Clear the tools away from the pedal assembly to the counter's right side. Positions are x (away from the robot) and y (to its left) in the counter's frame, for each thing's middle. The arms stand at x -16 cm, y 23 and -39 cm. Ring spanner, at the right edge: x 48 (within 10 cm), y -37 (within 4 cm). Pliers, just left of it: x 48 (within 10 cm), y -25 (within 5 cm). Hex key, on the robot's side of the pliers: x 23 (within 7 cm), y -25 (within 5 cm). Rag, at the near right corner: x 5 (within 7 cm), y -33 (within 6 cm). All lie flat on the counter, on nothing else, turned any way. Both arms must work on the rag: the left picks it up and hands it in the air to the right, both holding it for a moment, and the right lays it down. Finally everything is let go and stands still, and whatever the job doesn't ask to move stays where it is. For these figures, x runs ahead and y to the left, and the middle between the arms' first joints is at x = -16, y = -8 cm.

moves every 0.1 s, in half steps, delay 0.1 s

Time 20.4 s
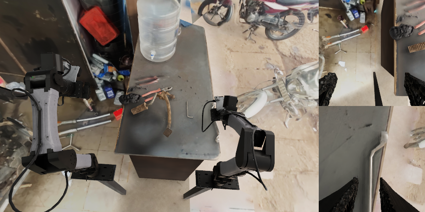C558 R585722377498583556599495511033 L413658364501588548600503493094

R500522500500502500495 L521524529499512496466
R500528500 L533540548500520493482
R498530501 L546550566501530487500
R500518507 L547548565502532486500
R500516510 L551546569507536485500
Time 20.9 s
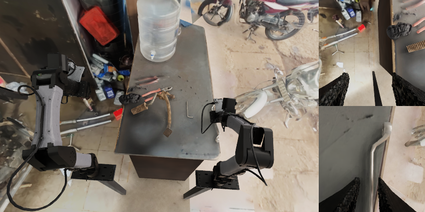C558 R585727376498584555599495511029 L416664370506589545599500487061

R499518508 L556542570508540484500
R498518507503504500500 L557540567508540484500
R498520507 L558544569507542482500
R498520507 L560548568506544481500
R498522504 L555540559506540481500
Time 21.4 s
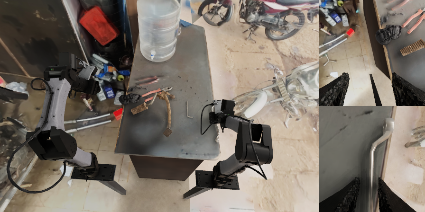C558 R585730377498582557599495511029 L423674381520588543595493468061

R496518495496506501500 L558544559506542481500
R497514490493506500500 L561544559506546481500
R498512484491506502500 L556538553506542481500
R498512484491506502471 L559538556506542481500
R498514484491506502471 L559528561510544480500
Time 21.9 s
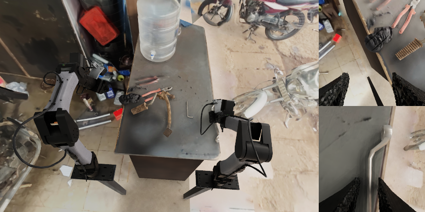C558 R585730379498581559599494511019 L430686391536587534585484450061

R498512487491506502490 L557516557513540481500
R498512487490506500495 L558522559512542479500
R499512486490506500495 L559528556511544477500
R499512486490506500495 L555524554509540478500
R499512486490506500494 L558532552508542477500
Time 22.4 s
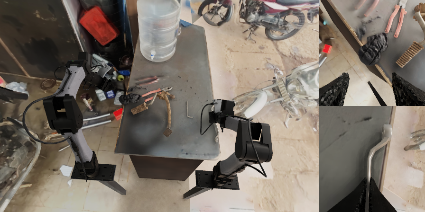C558 R585730379498581559599495511006 L436694402549583526571479433061

R499512486490506500494 L559534551506542478500
R499512486490506500495 L559532546505540476500
R499512486490506500494 L558542539501540477500
R499512486490506500494 L558548529498540477500
R498512487491504502495 L555544521495538479500
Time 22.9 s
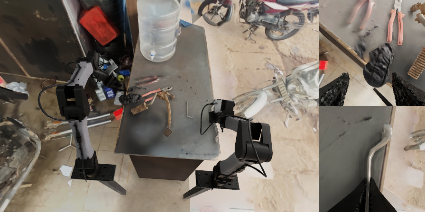C558 R585730379498581559599495511006 L443704416560578519554479419061

R498498487491504502494 L550550511492534479500
R499482488493504500494 L546554501490532480500
R499454488493502500494 L536550488491524482500
R499428488494502499494 L530544480491516484500
R500404493 L524524475489510485500
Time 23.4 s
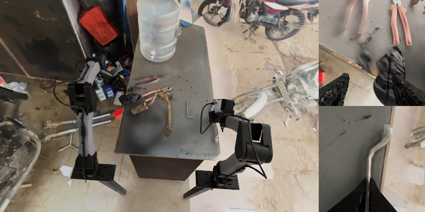C558 R585729377498583556600496509006 L448715423565575510539478411061

R499384506 L523514478491508487500
R500398517510500497494 L523508483493508488500
R498406528512500499494 L523508483492506489500
R496416532509500498494 L523508483491506487500
R496424532512498499494 L523508483491506487500
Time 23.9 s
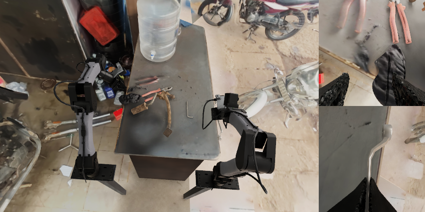C558 R585718375498586551600497508006 L448716422566575509538477410061

R496444545513498498494 L523508483491506487500
R496468545513498498494 L521510482491506487500
R495480548512498499494 L521510482491506487500
R497476547513500498494 L521510482491504487500
R499468553518500497495 L521510482489504488500
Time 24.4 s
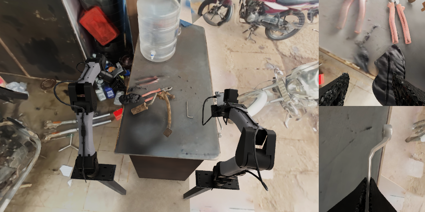C558 R584717378498587549600497509006 L449716422566574509537477410061

R500460557520500497494 L520510483489504488500
R499460560523498498494 L521508485490504490500
R499462560523498498494 L520508483490504490500
R499462563523498498495 L521508485490504490500
R497462564523498498494 L520508483490504490500
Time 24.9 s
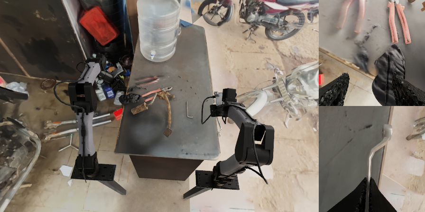C558 R584719379498589547600498508006 L449716422566574509537477410061

R499456563525498497494 L520508483490504490500
R500452557526498498495 L520508483490504490500
R502450553526500498495 L520508483490504490500
R501450552525500497495 L521508485490504490500
R501450552525500497495 L518510484490504490500
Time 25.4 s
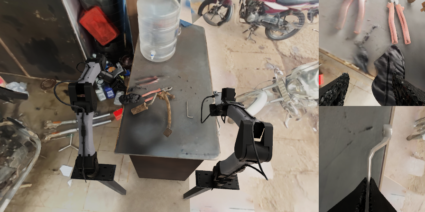C558 R584720381498588547600498509006 L449716422567574508537477410061

R501452549525498497495 L514510485491504492500
R501450549525498497495 L508508487492502493500
R501452549523498498495 L506506488492502493500
R501452549523498498495 L506506488492502496500
R501452549523498498495 L505508486492502496500
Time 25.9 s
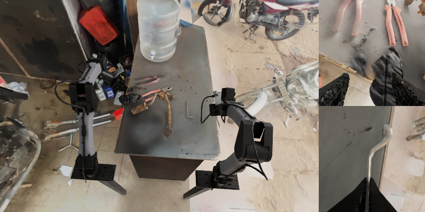C558 R584720381498588547600498508006 L451716421569572507535476410061

R501452549523498498495 L505508486492502496500
R501452549523498498495 L505508486492502496500
R501452549523498498495 L503508488492502496500
R500456544522498499495 L503508488492502496500
R500468530516498498495 L505508486492502496500
R499482516509498498495 L505508486492502496500
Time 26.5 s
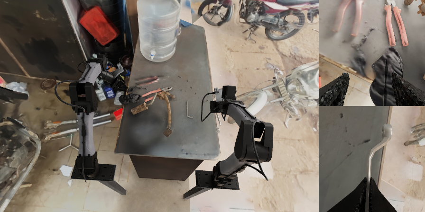C558 R584716386499585553600496508006 L451716421569572507535476410061

R499490508506500498495 L503508488492502496500
R499490506 L503508488492502496500
R499490506 L505508486492502496500
R499490506 L505506486492500496500
R498492504 L505506486492500496500
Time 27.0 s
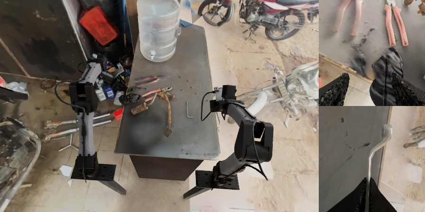C558 R584715386499584554600496508006 L451716421569572507535476410061

R498492504 L503506488492500496500
R498492504 L505506489492500496500
R498492504 L505506489492500496500
R500492503 L505504489492500496500
R500492503 L505504489492500496500
R501494502 L505504489492500496500
R500494500 L505506489492500496500
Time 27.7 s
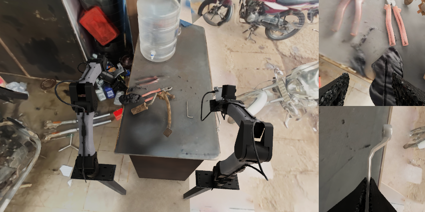C558 R584715387499584555600496509006 L451716421569572507535475410061

R500494500 L505504489492500496500
R500494500 L505506489492500496500
R500494500 L505506489492500496500
R500494500 L505506489492500496500
R502494499 L503506490493500498500
R502494499 L503506490493500498500
R502494499 L503506490493500498500
R502494499 L503506490493500498500
R500494520 L513514491492504496500
R498492541 L521520492490506497500
R495492571 L524528492490506497500
R491500586498498501495 L522524496496506498500
R493510575 L514514499
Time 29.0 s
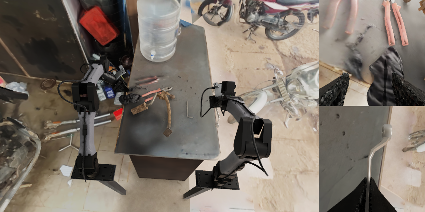C558 R583712395499582558600495509006 L453721420570572502533471410061

R492516570493498500495 L507512502
R492520568491500502495 L504520502
R489524570488500501495 L502528503
R489528570488500501495 L502534503
R489530570486500501495 L504534505
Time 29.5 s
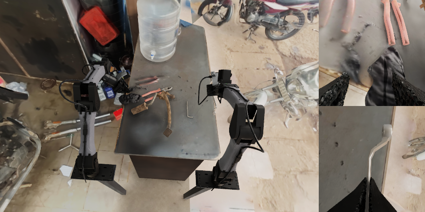C558 R582710414498580561599495510006 L454723419570572501532470410061

R490532567486500501494 L504536505
R491536566486500501494 L504536505
R492540563486500501495 L502536506
R492544563483500500495 L502538506
R491552562483500500495 L501544504
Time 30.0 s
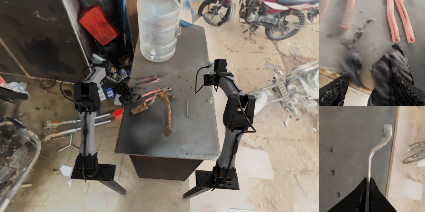C558 R580710433498579562599495510006 L455727419570571501532470410061

R491560559483498500494 L501546502
R493560535481498501495 L497546500
R496572518480500500494 L496546498498502504486
R496580505480500500494 L494544495496502505486
R498586497483500500495 L494546495495502506477
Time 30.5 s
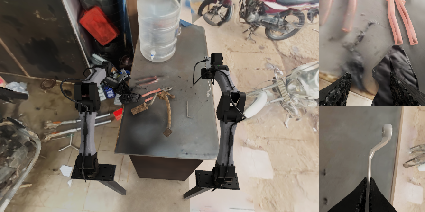C558 R579714446497579561599495511006 L456728421573569503531472409051

R497592490484500499494 L494546495495500506485
R497592485486500501494 L492548496496500508480
R498594487488500501494 L491548494496500508487
R498594491490500500495 L491548494496500508482
R498592491490500500495 L489548495496500508485
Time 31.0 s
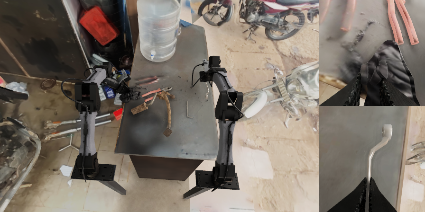C558 R579723446497581558599495511006 L456729420573568502530471409025

R498564491493500500495 L489546495496500508476
R498540491493500500495 L489544495496500508476
R500526493493500500495 L489544495496500508476
R498524494 L489538495496500508490
R498524494 L489532495496500508490
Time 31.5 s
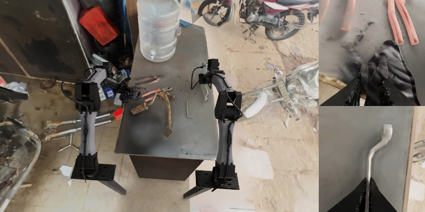C558 R579728446497582557599495511006 L456729420573568502530471409025

R498524494 L489528495496500508490
R498524494 L489522495496500508490
R498524494 L489516495496500508490
R498524494 L489510495496500508490
R498524494 L489512495496500508490
R498524494 L489512495496500508490
R498524491493500500495 L489512495496500508490
R498522491494500499494 L489512495496500508490
R498520491 L489512495496500508490
R500520493 L490512497496500508490
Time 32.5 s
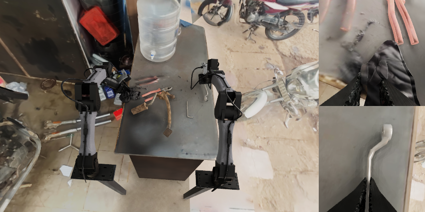C558 R578728446497582557599495511006 L456729420573568502530471409024

R501520492 L490512497498500507490
R501520492 L493510498498500507490
R501520492 L493510498499500506490
R501520492 L493512498499500506490
R501520492 L493512498499500506490
R501518492 L493512498499500506490
R501520492 L493510498499500506490
R501518492 L493510498499500506490
R501518492 L493510498499500506490
R501516492 L493510498499500506490
R501516492 L493510498499500506490
R501516492 L493510498499500506490
R500516493 L493510498
R500516493 L494508499
R500516493 L494508499
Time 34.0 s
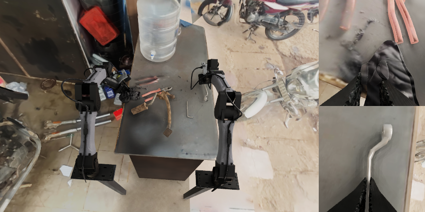C558 R578729446498582557599495511006 L456729420573569502530470409024

R500514493 L494508499
R500512493 L494508499
R500512493 L496510498
R500510493 L496508498
R501510494 L496508498
R501510494 L496508498
R501510494 L496508498
R501510494 L496508498
R501510494 L496508498
R500510493 L494508499
R500510493 L496508498
R500510493 L496508498
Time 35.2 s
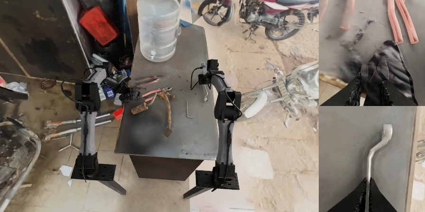C558 R578729446498582557599495511006 L456729420573569502530471409024

R500508493 L494508499
R500508493 L496508498
R499502496497500500528 L496504498502500506490
R500496500500500500528 L496500498509498508490
R500496500500500500520 L496490498521498512490
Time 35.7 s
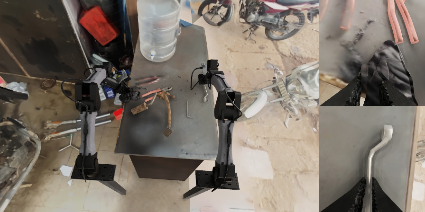C558 R578729447498582557599495511022 L456729420572569502530471409024

L494480499531498515490
R500476500 L497468502540498518490
R500454500 L501456512552500517490
R498426497501498502500 L505444516559500516490
R495402494505496504500 L508436521563500515490
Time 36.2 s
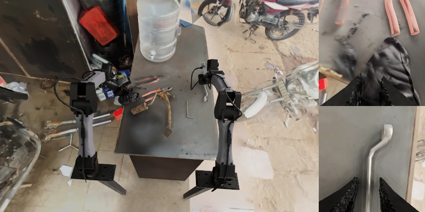C558 R578728446498582557599495511032 L454728416565575513532488406023

R485398469510488507540 L512430526564502513490
R474392447517482510540 L513426528562502509490
R465378439525476514532 L514424529558504505490
R460366455539472516512 L516420528560504503490
R456372463546468518507 L516416525560506503490
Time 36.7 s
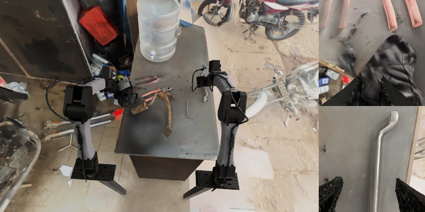C558 R576722435492583555599500515080 L454725414554578531533514407023

R457388462543468518500 L518412524560508503490
R456394460546466518500 L521408522562508504490
R454394457546464518500 L523404521565510504490
R459398461545466517500 L523404521561510502490
R459392461547466517500 L524400519564510503490
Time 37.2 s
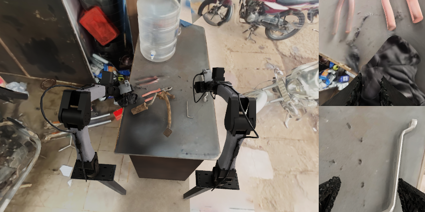C558 R567714421474573563595507531083 L454722412547575547530536412023

R460394455549466519500 L525398517566510502490
R466402458545468517500 L526396515563512501490
R467402455546466518500 L528394514566512502490
R465400452549466519500 L529392513568512502490
R468410449545468517500 L531390512564512500490
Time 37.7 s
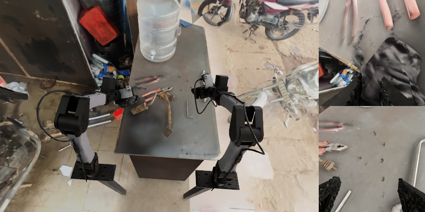C558 R560707410456560567588512546083 L454719409541568561524556421023

R463408446545466517500 L532386514566514499490
R461404444547466517500 L532386514566514499490
R466412443545468517500 L531384512565514497490
R465412439545468517500 L534382510565514497490
R463412436546466518500 L534380510565514497490
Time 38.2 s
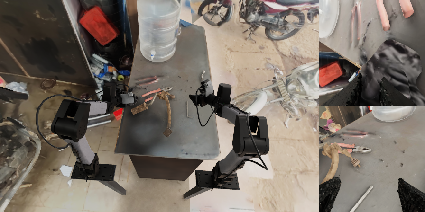C558 R553701397440544567578514561083 L455717406537559572517572432023

R466418440541470515500 L534382510562514497490
R465420436542470516500 L540358503557518490490
R464420430540470518500 L544336495553522488490
R471432444533476515500 L542340499548522485490
R481436464527482510500 L540360500541520485490
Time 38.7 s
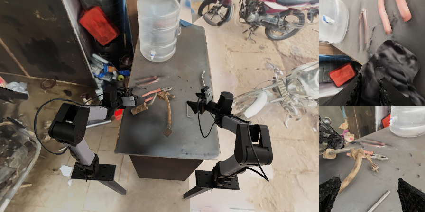C558 R547696385427528563567510573083 L457710403536549579511582444023

R482438469529484509500 L550372493535528484490
R477444455527482510500 L561362485534538485490
R480452460523484508500 L559362486533538484490
R485452473519488506500 L557368493534534482490
R482450469522486506500 L564354493536538481490
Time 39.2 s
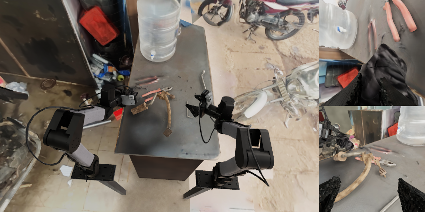C558 R545693380423520560563507578083 L459703402541545579508585448023

R483456470519488506500 L560366493533536481490
R484460472516488505500 L556366496533532481490
R482460469516486505500 L566348492537538480490
R484462472515488504500 L562358489536536481490
R485466473515488504500 L557362493536534481490
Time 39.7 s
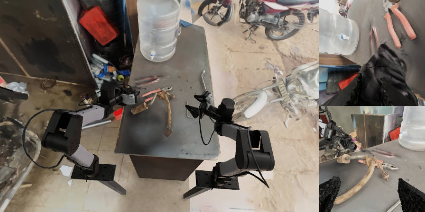C558 R544692377421516559560506580083 L462699401547544577505585448023

R482464469516488505500 L565350487539540479490
R484466472515488504500 L559360486535538480490
R487468475514490502500 L556364489535534480490
R485464473517488503500 L560354483537538480490
R487466475515490504500 L555362484536534481490
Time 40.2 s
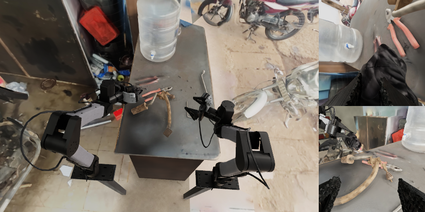C558 R542691374419514557558505581083 L465694401553541574503587450023

R488468477512490503500 L551364485536532481490
R487470475512492503500 L565352477537540480490
R488468477514492502500 L562360477537538480490
R489470478513492501500 L557362480536534481490
R488472477513492501500 L567354473537540480490
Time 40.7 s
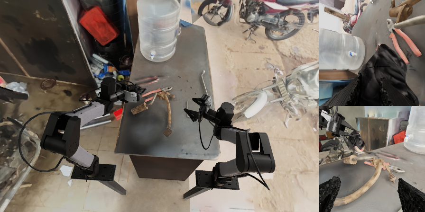C558 R541691372418512556557505582083 L470690400559539571500588452023

R489472478511494502500 L559358476537538480490
R490474480511494502500 L553360478536534478490
R491474482511494502500 L553364474535536480490
R491474482511494502500 L577360466539546479490
R491474482511494502500 L572362467539544479490
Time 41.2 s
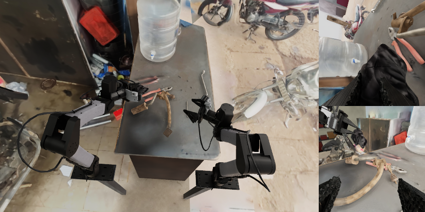C558 R540691370418512555556504583083 L474686399565536567498589454023

R493472483511496502500 L562372469535538480490
R493472483513496501500 L570378466535542480490
R493474483512496499500 L576376464537544480490
R493474488510496500500 L600386457539552479490
R496476491510498500500 L609406452539556479490
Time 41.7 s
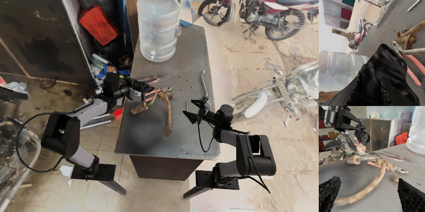C558 R539691369417511555555504583083 L483680397574530560495591460023

R496478491510498500500 L598416455538554477490
R498480491510498500500 L596422455541554475490
R498478491510498500500 L593420454544554472490
R500478493510498500500 L581414458544550472490
R500478493510498500500 L578422455543548474490
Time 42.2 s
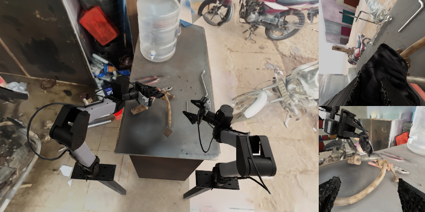C558 R539691368417511554555504583083 L497686392585528545488593464023

R500478493510498500500 L571422455542546472490
R498478494510498500500 L564420458540542473490
R500476493510498500500 L561418455538540474490
R498478494508498501500 L554412455535536474490
R498480494507498500500 L553412454534534475490
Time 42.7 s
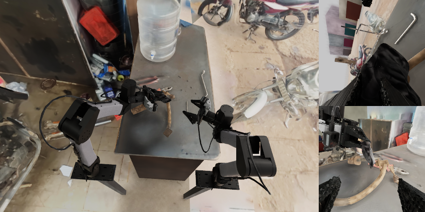C558 R539690368417511555555503583083 L506690388591524535486595471023

R498484494507498500500 L545412460531530475490
R498484494507498500500 L538414464529528476490
R498484494506498501500 L535414467528524477490
R498484494506498501500 L536416464526524478490
R498486494506498501500 L536416464526522478490
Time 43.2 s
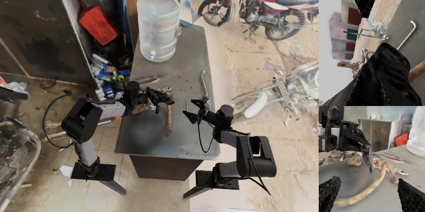C558 R539690368417510555555503583083 L511690385593522531486596474023

R498486494506498501500 L529416472526520478490
R498486494507498500500 L527418475526518478490
R498486494506498501500 L527420475525516479490
R498486494506498501500 L525422477525516479490
R498486494506498501500 L522422479523516478490
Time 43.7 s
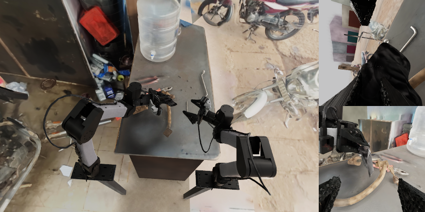C558 R539690368417510555555503583083 L514689383593521529486596476023

R498486494506498501500 L515422484523516478490
R498486494506498501500 L514422485522514479490
R498486494 L514424485522514479490
R499488496 L514422485522514479490
R499494496 L515422484522516479490
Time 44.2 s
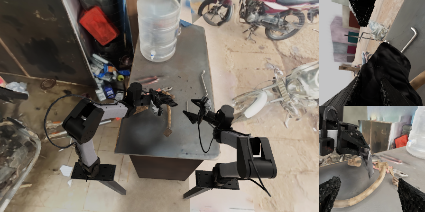C558 R539688368417509555555501583083 L515689383594520529487596476023

L515424484522516479490
L515424484522516479490
L514422482522516479490
L514420482522516479490
L514420482522516479490
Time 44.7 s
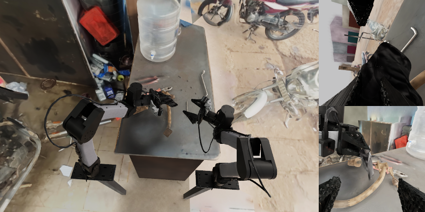C558 R539688368417509555555501583083 L515689383593520529486596476023

L514420482522516479490
R500500500 L500500500500500500490
hold
hold
L502486493504506495490
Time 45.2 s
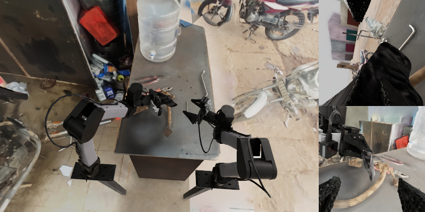C558 R539688367416508554554501584083 L514692384592523531485595474023

L506476491507508492490
L507474490507508492490
L506474491507508492490
L508462487512510489490
L509452486517512485490
L511438482520516480490
L515424479527520475490
L517418475530522473490
L516414471532524472490
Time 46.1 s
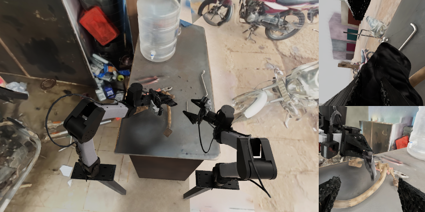C558 R539688367416508554554500584083 L514690384593521532487596476022

L515418469530524473490
L515424469527524475490
L512432469523522478490
L512440472521520482490
L510446473520518483490
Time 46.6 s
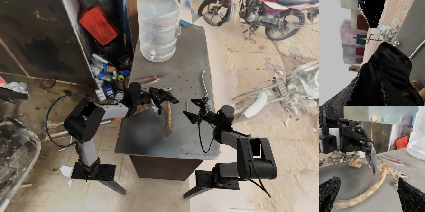C558 R539688367416508554554500584083 L516683383595510529493599486022

L508450474518518484490
L508454474517518485490
L508458474515518487490
L507460475513516488490
L505462476513516488490
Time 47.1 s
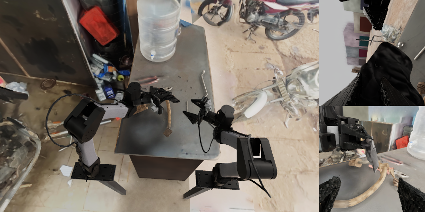C558 R539688367416509554554501584083 L516681383596507528495599489022

L505462476512516489490
L506462478512516489490
L506462478512514489490
L506462478512514489490
L506462478512514489490
L506462478512514489490
L506462478512514489490
L506462478512514489490
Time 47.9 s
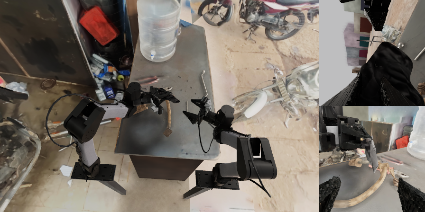C558 R539688367416509554554501584083 L516681382596507527496599490022

L506466481510512490490
L504470485508510491490
L502478489505506494490
L501482492504504495490
L501486494
